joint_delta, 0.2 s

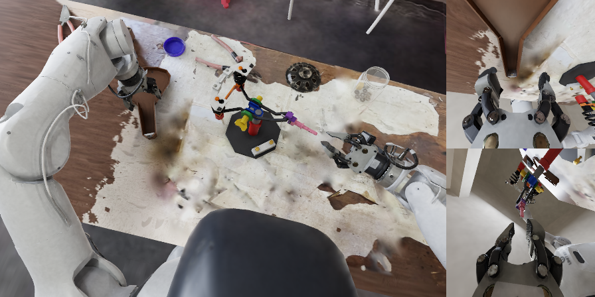R joints 14 -13 -16 -102 124 27 35, 456 -177 226, 38 92 -9, -73 24 -63, 24. L joints 138 61 -111 -59 -72 25 -70, 512 354 116, -3 -10 -99, 49 -87 7, 80. Camera 159 27 868, 31 7 -95, 22 -98 0

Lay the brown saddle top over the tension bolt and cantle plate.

R500500500500500500500501 L519507504518516477508501
